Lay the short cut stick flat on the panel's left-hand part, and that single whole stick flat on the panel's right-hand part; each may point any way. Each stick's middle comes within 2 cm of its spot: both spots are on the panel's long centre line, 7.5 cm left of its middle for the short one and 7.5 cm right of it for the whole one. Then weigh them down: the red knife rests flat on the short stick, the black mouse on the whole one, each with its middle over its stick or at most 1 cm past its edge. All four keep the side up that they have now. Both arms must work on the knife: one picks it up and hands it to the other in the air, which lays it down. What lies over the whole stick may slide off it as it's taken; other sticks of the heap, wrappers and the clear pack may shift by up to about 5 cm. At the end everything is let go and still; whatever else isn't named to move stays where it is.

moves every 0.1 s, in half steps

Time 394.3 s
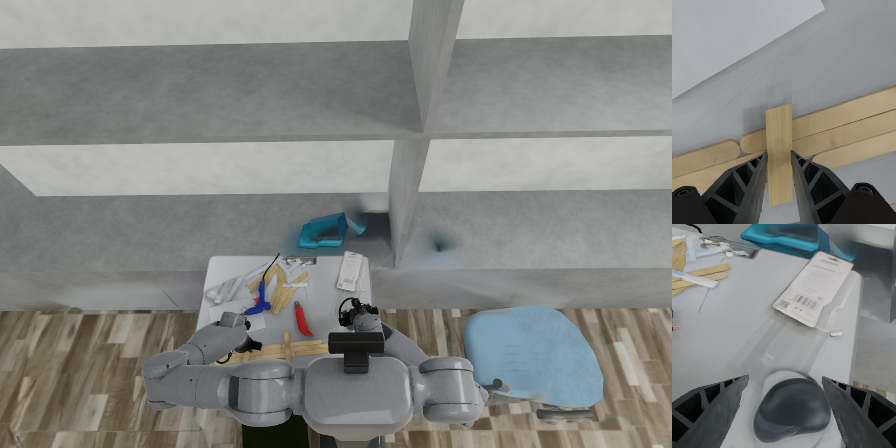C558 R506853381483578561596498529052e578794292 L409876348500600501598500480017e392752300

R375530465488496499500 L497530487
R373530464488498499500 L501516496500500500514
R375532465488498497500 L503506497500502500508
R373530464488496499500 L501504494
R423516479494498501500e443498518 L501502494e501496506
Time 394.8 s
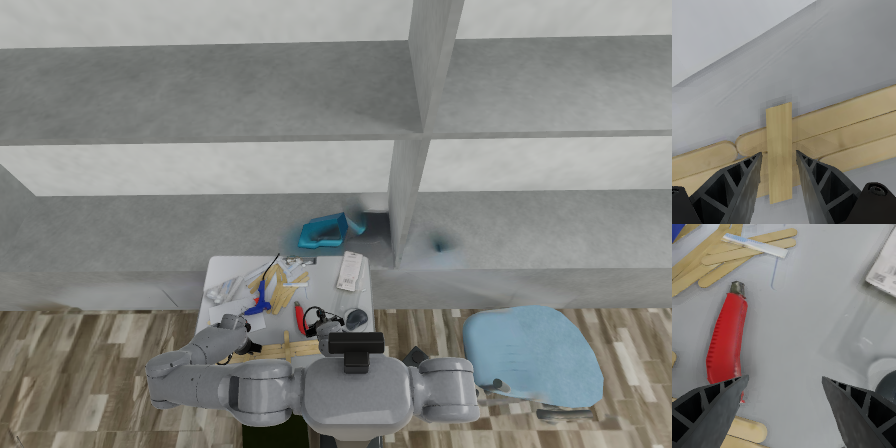C558 R477862371483584552595500531052e555797296 L409879347500600500598500479025e393754300

R472500496e488496520 L501502496e501496506
R501498504e509496522 Le499498504
R503500505e512496521 Le500498502
R455514490497498497500
R455514488e461494518 Le500498502
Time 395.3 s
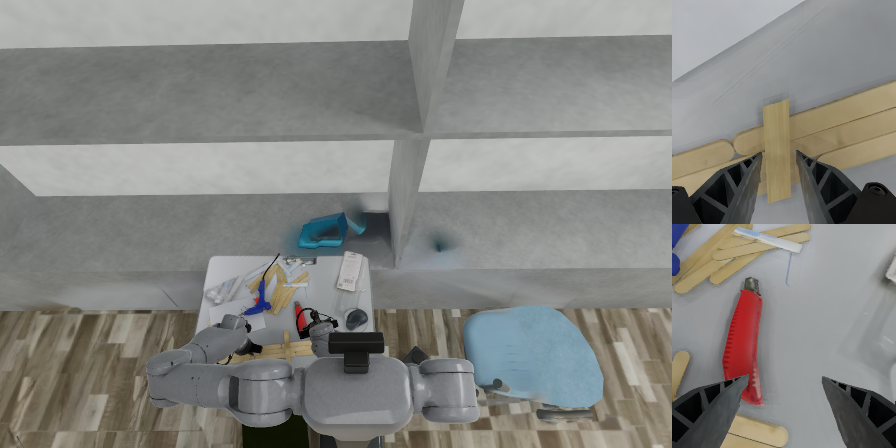C558 R472864370484585550595500531052e551797300 L409879347500600500598500478025e393754301

R469502491e487494522 Le500500502
R499498504e509496524 Le500500500
R475512495497500497500
R475512493e478494518 Le500500502
R481500494e493494521 Le500500502
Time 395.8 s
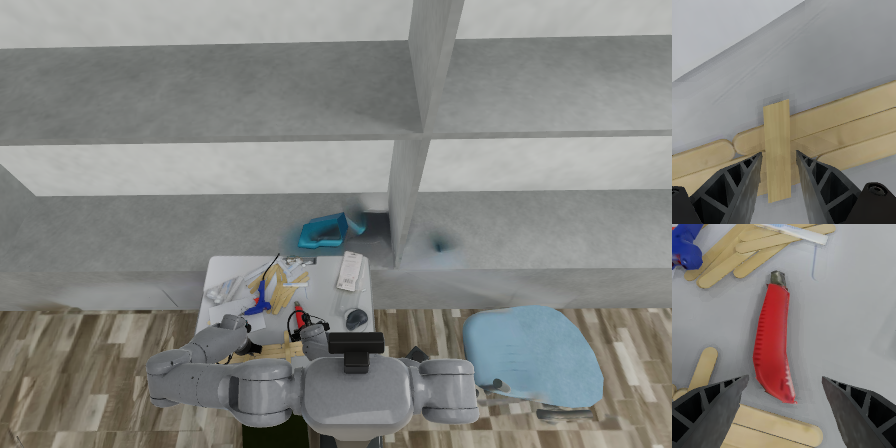C558 R466865368484586548595500532052e547795304 L409879347500600500598500478025e393754301

Re509494524 Le500500500
R475512495498498498500
R477512495
R485502495
hold
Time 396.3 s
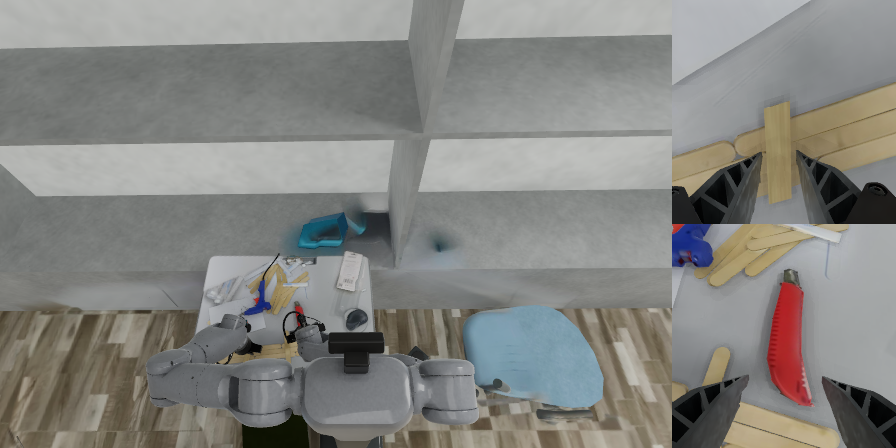C558 R462866367484587547594500533052e544794307 L409879347500600500598500479025e393754301

hold
hold
R495524513 L502482500500500500527
R497524514e490492518 L502482500500500500527e493486496
R496530520 L501470504502502500515
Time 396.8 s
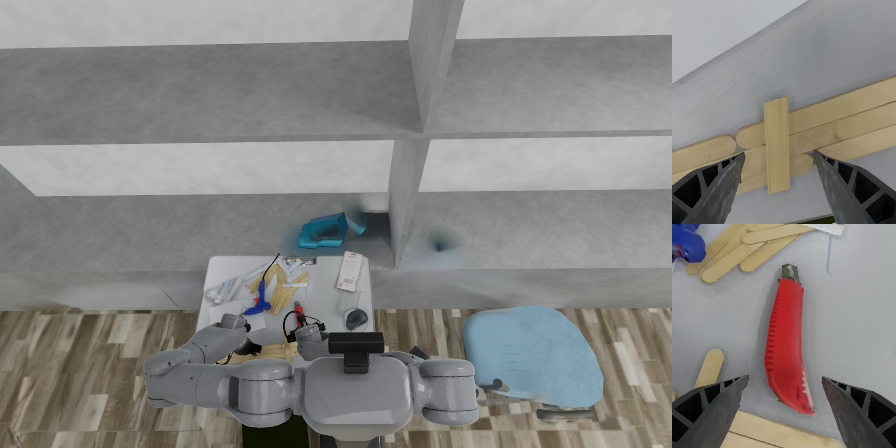C558 R462869369484587547595500532052e543793309 L410877346500600500598500479050e392752301

R493520515e487490522 L501478504e493484494
R496526518 L504470509504508501500
R493514513e488490518 L506480510504508499500e495486497
R494522517 L505472513504510499500
R492524517 L517464518509522498500
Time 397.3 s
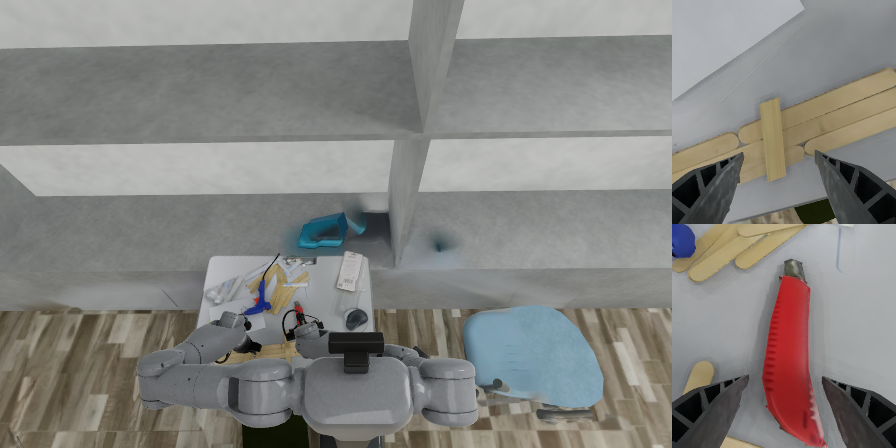C558 R460876373484587547595500532052e538790314 L411870348501600502596499471051e390747299

R497514512e487490512 L515474517509518498500e495482497
R496510509 L519476518509522498500
R498506508502500500460 L524472523511534496500
R499502504500500500460 L533468530514538493500
R498500500500500500462 L531474529514538493500
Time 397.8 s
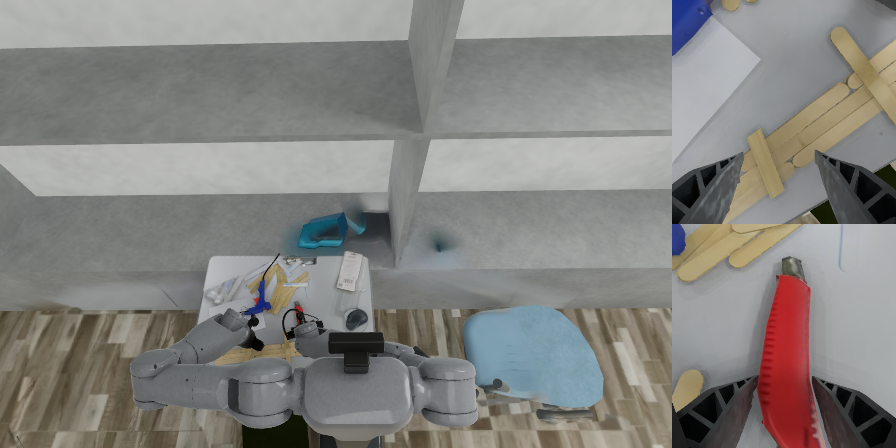C558 R460879374484587547595500532038e536789315 L416864352506599510586499449051e389743298

R500500500500500500463 L531478529512540492500
R500500500500500500463 L531480529512540490500
L530480531512538490500
R500476500 L529480529510538490500
R500452500500498500490 L529480529510540490500
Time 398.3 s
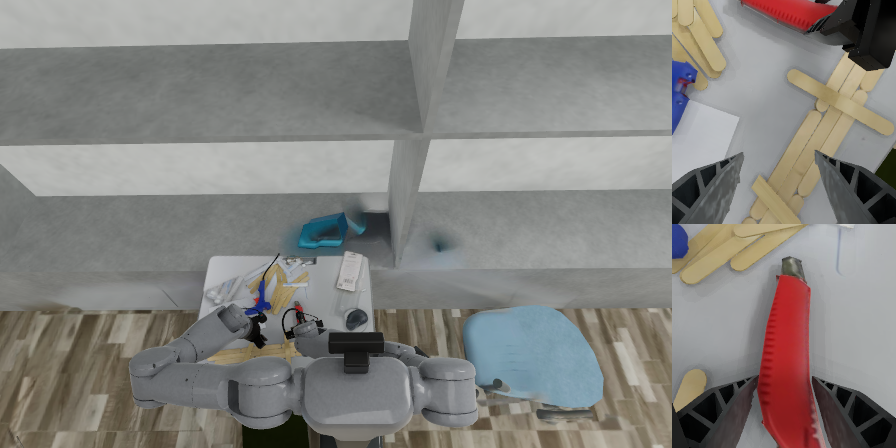C558 R460875374484587547594499533038e538789316 L425859359522597515559499419051e389742299

R498444500500468502490 L528480531509540488500
R500450498500440502490 L530480531507538487500
R513462505504430501490 L530480533509538488500
R516470510504428499490 L532480531507538487500
R516478510505426497490 L528482531505538487500
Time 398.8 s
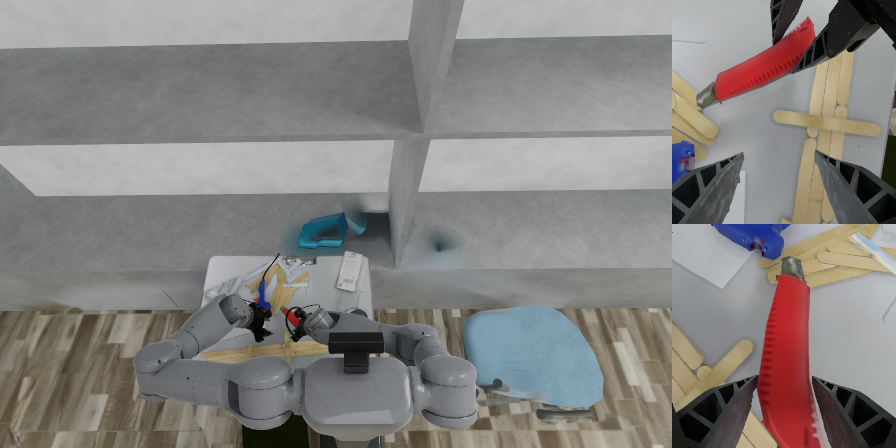C558 R458866370459587529562503579038e554784328 L434854365538592508526498403051e390744303

R515478514507426497490 L530480533505538487500
R516480512505426497490 L526482530504534489500
R513480515504428499490 L524484530504530489500
R512484519505438497490 L521486525504526491500
R507488514505448497490 L521486525502524492500
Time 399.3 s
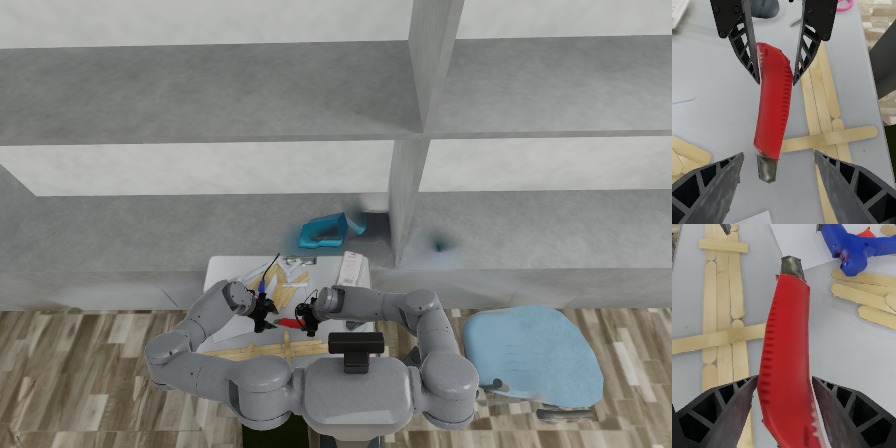C558 R460862370450586500503502600038e556768345 L440851369549587497497498400051e393748310

R500492510504472499490 L513490517501516494500
R500496510504494499490 L505496515
L499498506
L501498504
L501498504
L501498504
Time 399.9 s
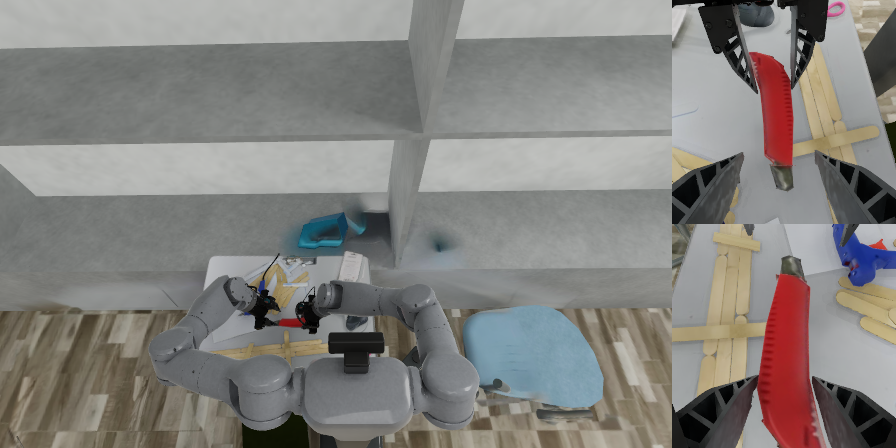C558 R460861371450587498495500600038e554765347 L441850371550586495493499400051e395750312

hold
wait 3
L513520499500498500500
L525540497
L527550489
L525548489500498502500
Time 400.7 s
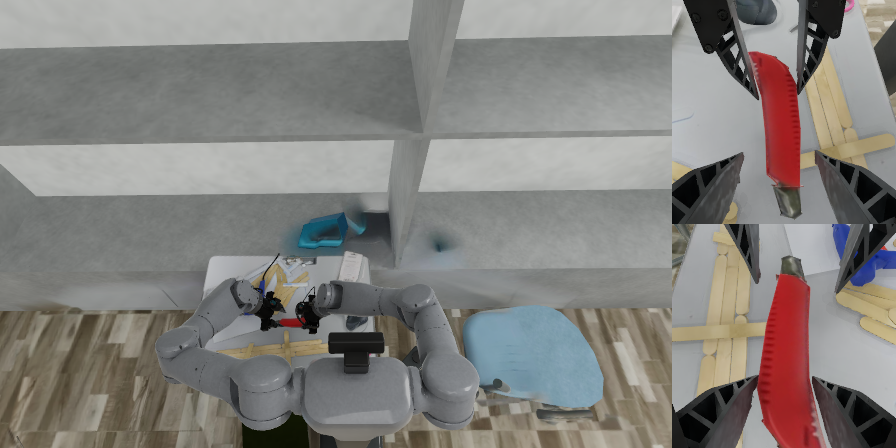C558 R460861371450587498495500600038e554765347 L445856372550586497493500400051e397753314

L518538492
L514528491
L505516495498500500460
L501508496498500500460
L497506495500500502463
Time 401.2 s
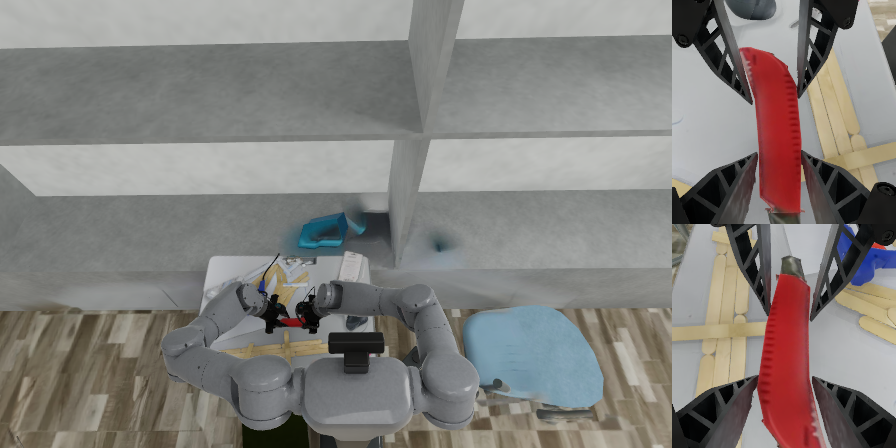C558 R460861371450587498495499600038e554765347 L448861371550586497493500400031e399756315

L497504497500500502469
L497504497500500500469
L497504497500500500469
L497504497
L497502497
L498502498
L498502498
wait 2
R500500500500500500525
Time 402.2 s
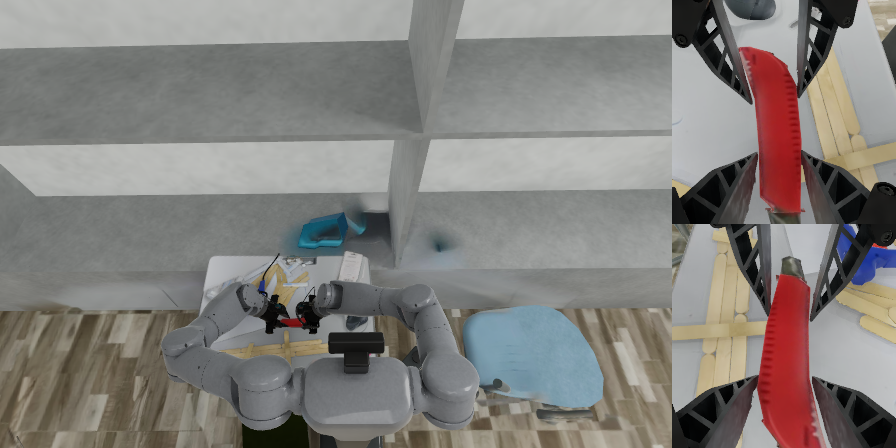C558 R460861371450587498495500600038e554765347 L448861371550586497493500400031e399756315

R500500500500500500525
R500500500500500500520
L505496505
L505496505
L503496505
L503496505
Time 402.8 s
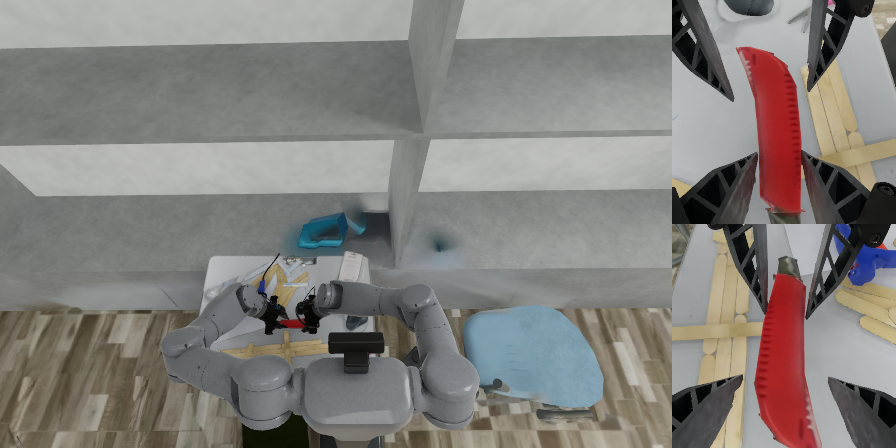C558 R460861371450587498495500600061e555765347 L447862370550587497493500400031e398755315

R516482501500498500516 L473498502
R530462502500498500516 L444500502500498500490
R554466514500494500514 L410506483498486502490
R570476519500490502507 L399510464498478500490
R589494525502486502500 L395520436498470502490
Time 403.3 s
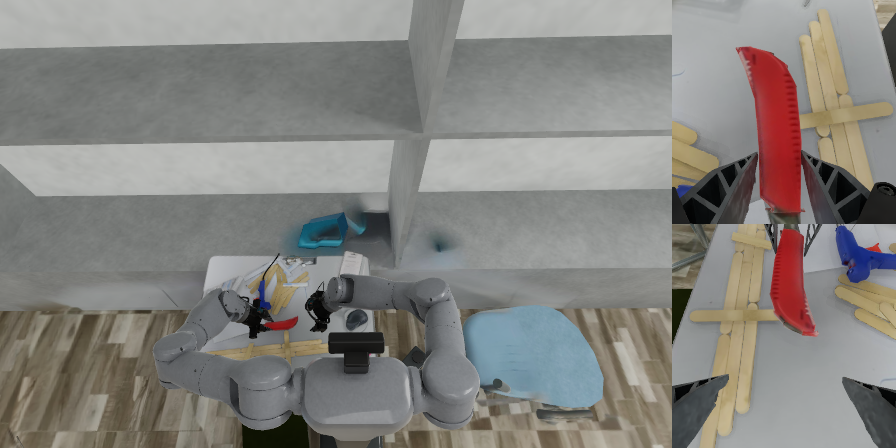C558 R470854372448585493488500599082e564760349 L430862367550586503504501400031e395752310

R595502526502482502500 L404524424498466502490
R600512528500480500500 L408526415496468501490
R600518532500480500500 L410524415498468502490
R600522532500482500500 L411528419498468502490
R598524529500482500500 L413532420496468501490
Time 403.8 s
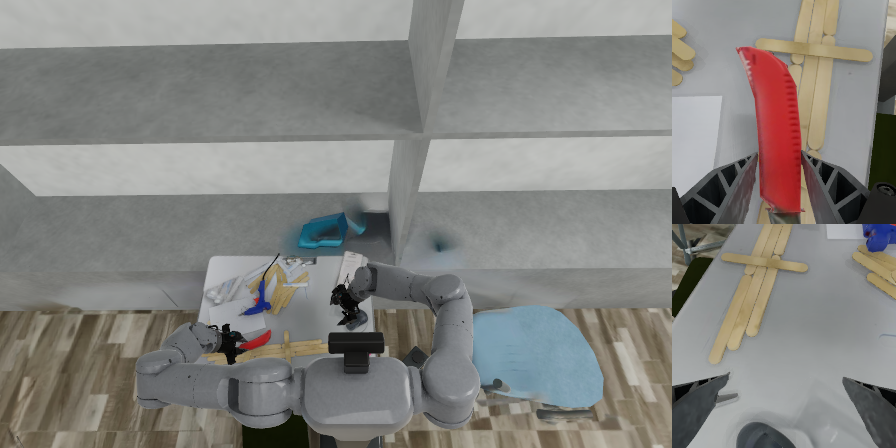C558 R491857376448584483470501595082e573756349 L410867351548586516530501405031e390746299

R596526529502482502500 L442540445496480501490
R597528527500482502500e506518489 L470548467496492501490
R591532522498482500500 L496538491
R582532520498484500500 L501526494
R566530516500486500500 L500512498500498500522
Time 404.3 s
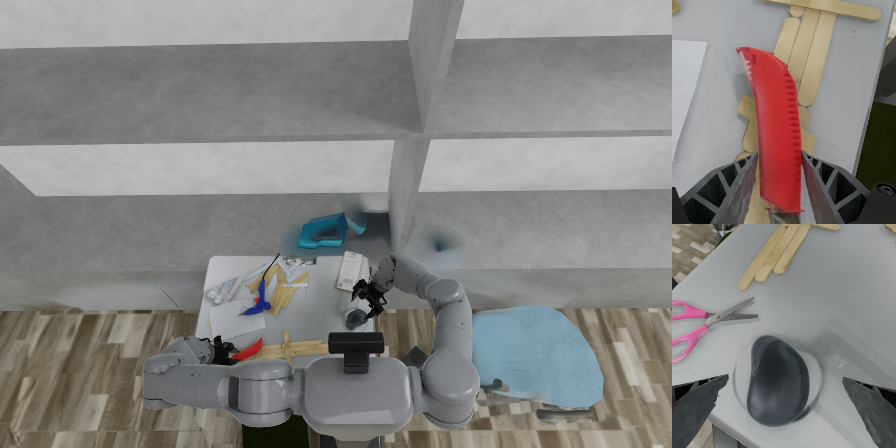C558 R515863383450582473452500587082e572760347 L403876344546587519538500408032e392752299

R559530513500488500500 L501506496500498500521
R534520505498494500500 L499502496500498500517
R510512500 L501502496
R497504497 L501502496
L501502496
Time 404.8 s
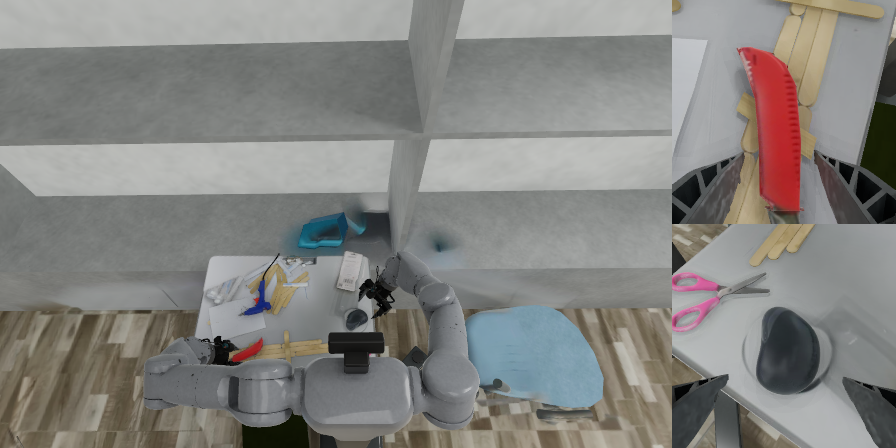C558 R521866384451582470448500585082e568763347 L403877344546587520539500408051e392751299

hold
hold
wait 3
R487508495509504486500 L483470492
R472516490516506473500 L466440487
R467524481512500482500 L434416482
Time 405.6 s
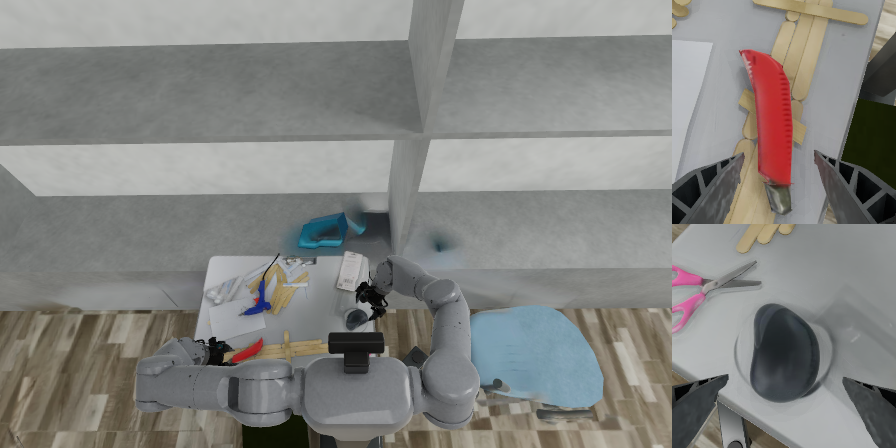C558 R517869383460589478451500587082e571761347 L398869341546586519539499408051e389746296

R471540483506498493500 L422404483
R481544484 L423414488
R483536484 L432430492
R490528492 L462462498
R491524492 L483486503
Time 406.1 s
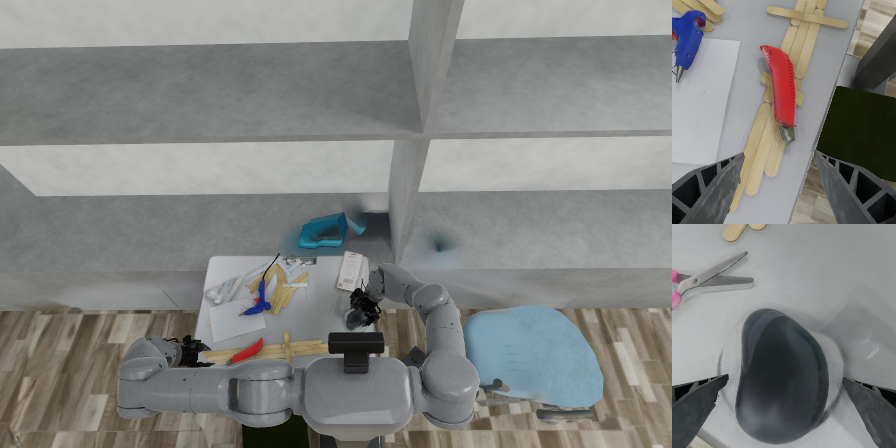C558 R513877380462590479451500587082e565765346 L384854338546587520539500408051e387735292

R495514495500500500460 L501496504
R498506498500500500460 L501498504
R500502500500500500460 L501498504
R500502500500500500460 L499498504
R500502500500500498460 L500498502
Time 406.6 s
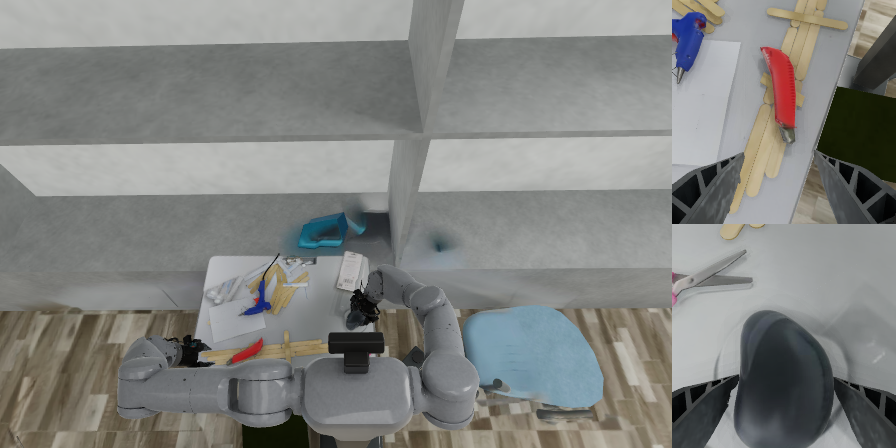C558 R512878380462590478451500587066e563766345 L384853338546587520539500408051e387735292

R502502500500500498460
hold
hold
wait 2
R499478496
R498456491
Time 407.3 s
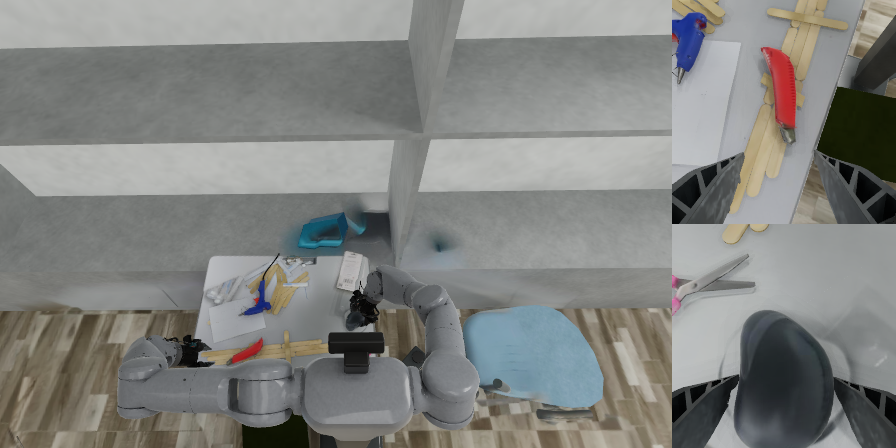C558 R512876378463590478451501587066e565764346 L384853338546587520539500408051e387735292

R500440498
R505438507
R502460509
R501482506
R502496502
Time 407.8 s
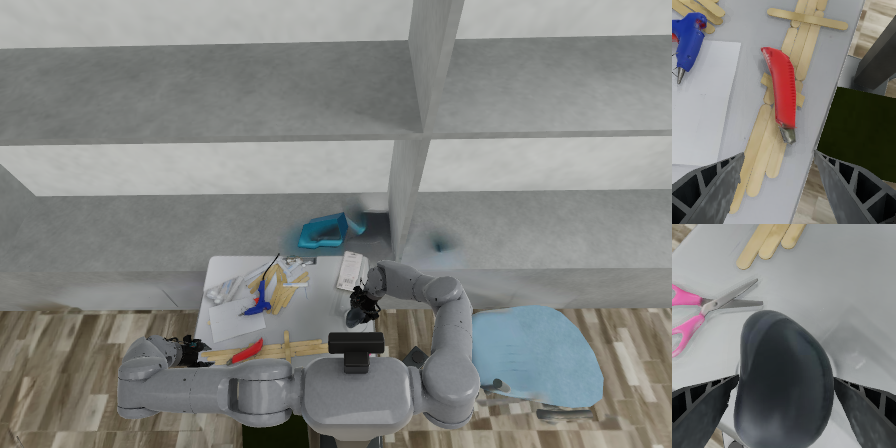C558 R512868379462590479451500587066e573758348 L384853338546587520539500408051e387734292

R500496502
R500496502
R500496502
R500496502
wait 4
R472498488500508502490
R442496475500516502490
R411494458500522502490
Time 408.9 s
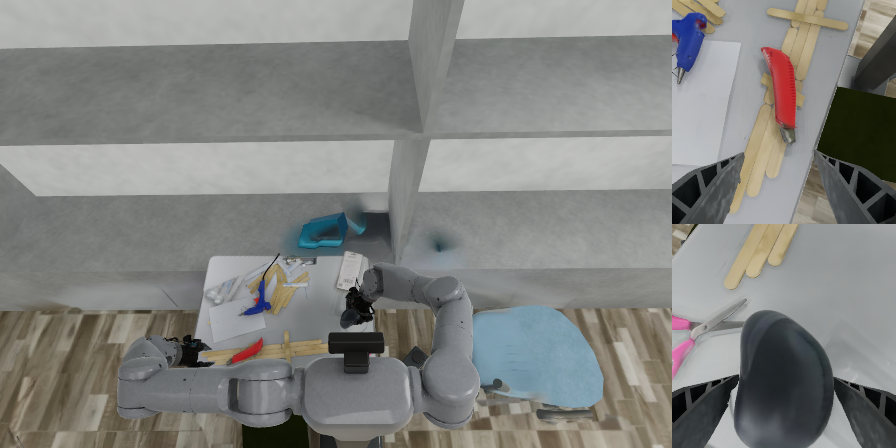C558 R507867378461590482457500590066e573757348 L384853338546587520539500408051e387734292

R394494449500526500490
R384496440498526502490
R382496440498526502490
R382500440498528502490
R380502437497526503490
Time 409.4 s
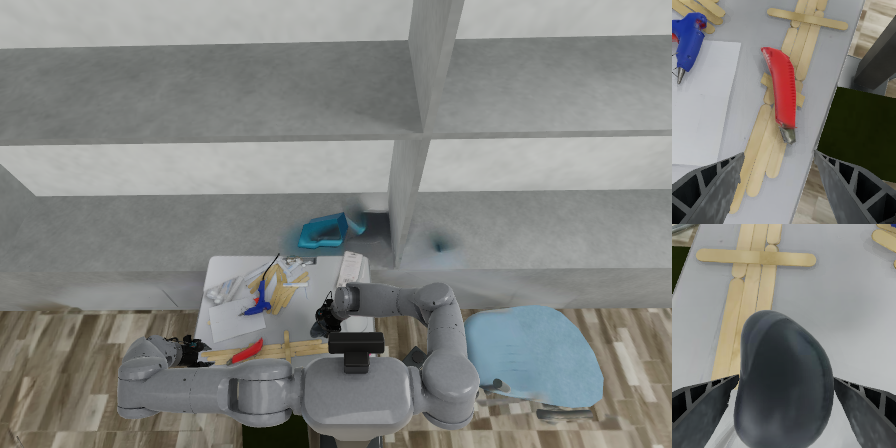C558 R480866367458590494483499599066e567763347 L384853338546587520539500408051e387734292

R381510436497526503490
R380514437498528502490e430566454
R384518438498526502490e422566444
R387522437497526503490
R422536453498518502490
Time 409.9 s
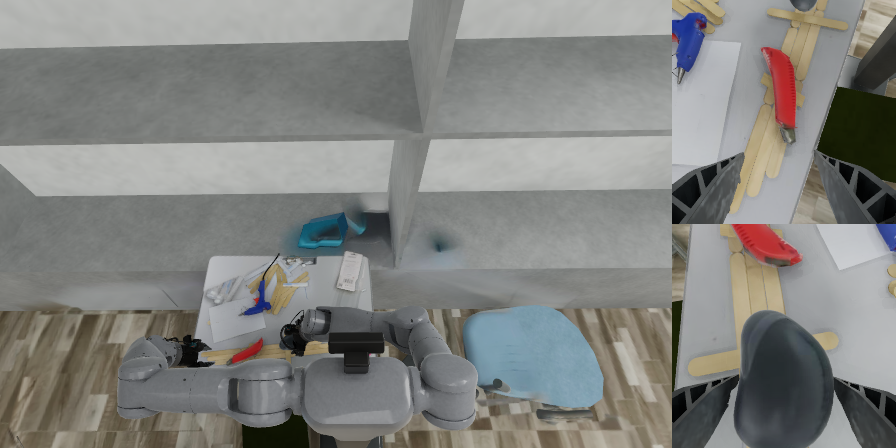C558 R452869356457590506509498600066e549778336 L384853338546587520539500408051e387734292

R456546466496508501490
R486540489
R497528493
R499514496500500498517
R501508494500500498517
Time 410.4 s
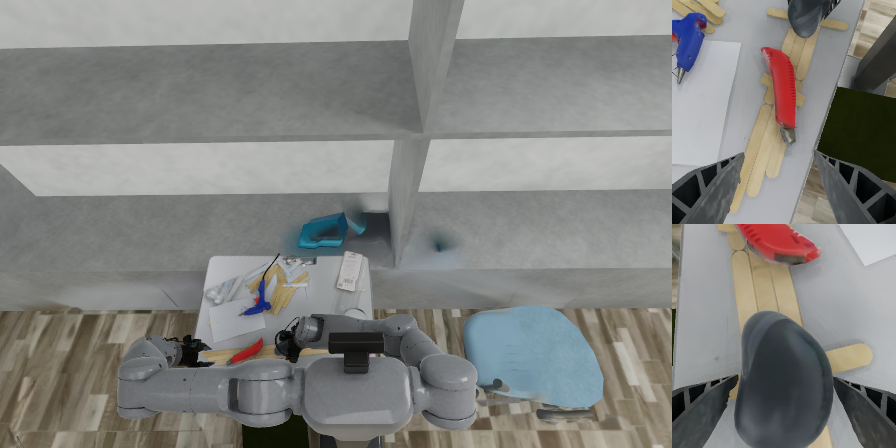C558 R447876352456590505513500599074e541781331 L384853338546587520539500408051e387734292

R499504496500498500514
R501504496
hold
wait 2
R517470497
R533438497
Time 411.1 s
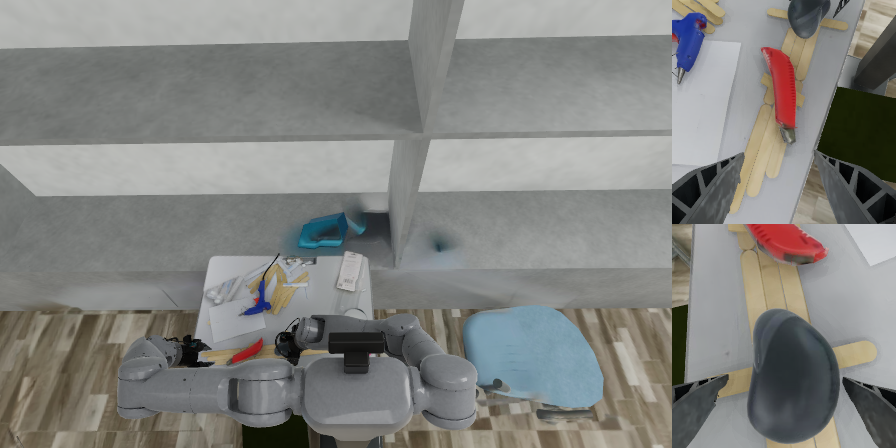C558 R449873350457590505512500599082e546780332 L384853338546587520539500408051e387734292

R561412509
R585404514
R586418520
R575434520
R544464514
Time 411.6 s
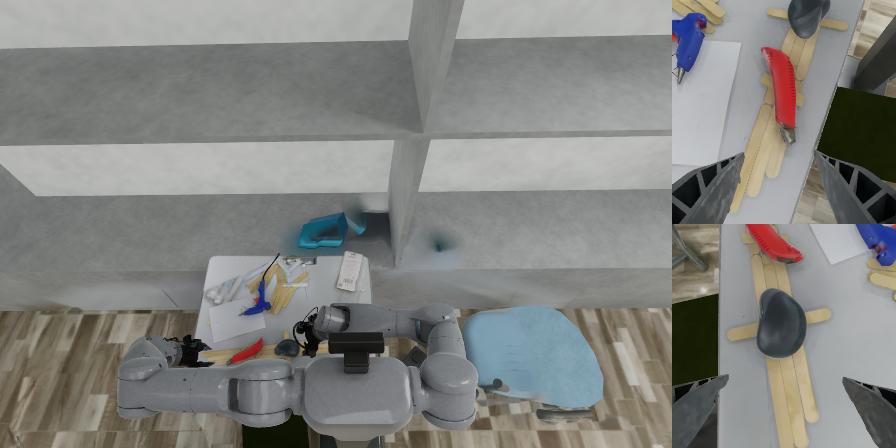C558 R465854352456590505512500599082e567776337 L384853338546587520539500408051e387734292

R517488508e516484512
Re502490511
R501498504
hold
hold
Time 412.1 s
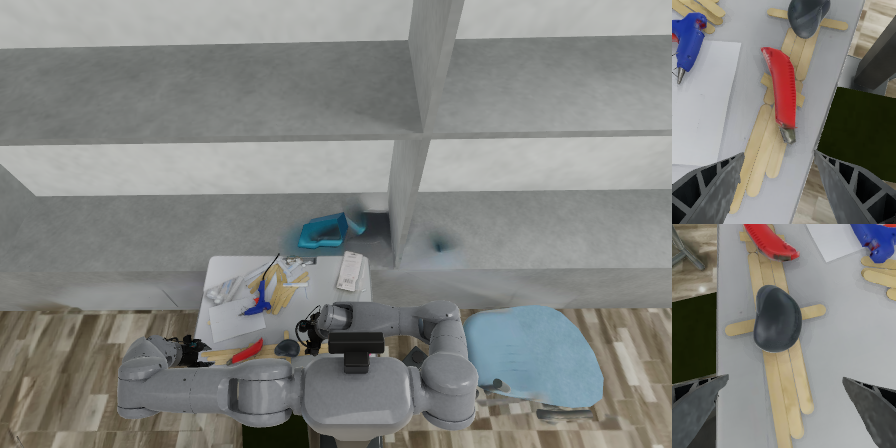C558 R467853353457590505512500599082e569774338 L384853338546587520539500408051e387734292

hold
hold
hold
hold
hold
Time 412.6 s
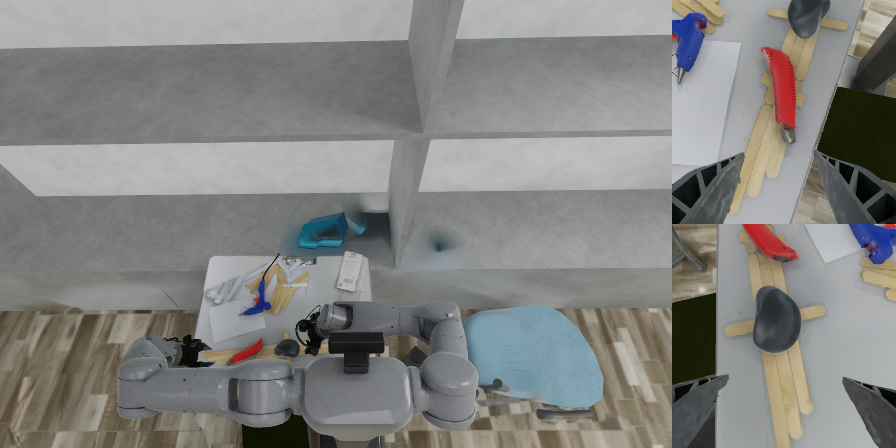C558 R467853353456590505512500599082e569774338 L384853338546587520539500408051e387734292

hold
hold
hold
hold
hold
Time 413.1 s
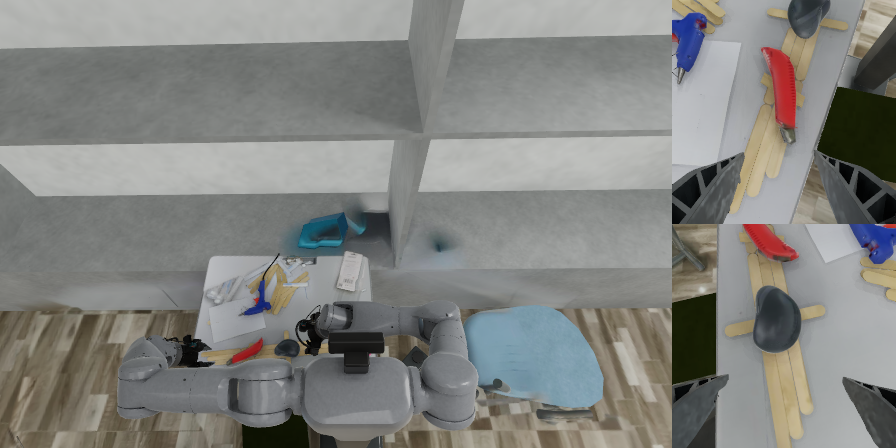C558 R467853353456590505512500599082e569774338 L384853338546587520539500408051e387734292

done
